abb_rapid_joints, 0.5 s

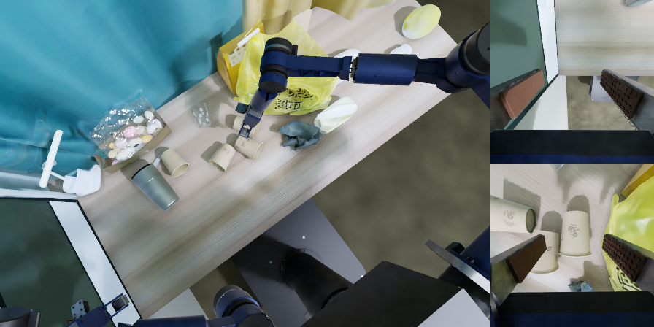R joints -1 74 -48 100 67 11, 567 -120 94, 15 10 -98, 56 -83 0, 75. L joints -14 136 114 -86 109 53, 322 465 258, -2 1 -100, 0 -100 -1, 75. Camera 324 61 976, 14 -10 -98, -58 -81 0
T_ROB_R: MoveAbsJ [-0.9,73.7,-48.0,99.7,66.7,11.4], vmax, fine, tool0;
T_ROB_R: g_MoveTo 75.4;
T_ROB_L: MoveAbsJ [-13.8,135.7,113.5,-86.2,109.1,52.5], vmax, fine, tool0;
T_ROB_L: g_MoveTo 74.6;

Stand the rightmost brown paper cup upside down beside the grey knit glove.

T_ROB_R: MoveAbsJ [-4.0,78.6,-40.0,99.3,64.6,8.9], vmax, fine, tool0;
T_ROB_L: MoveAbsJ [-13.7,136.0,113.9,-86.2,109.1,52.7], vmax, fine, tool0;
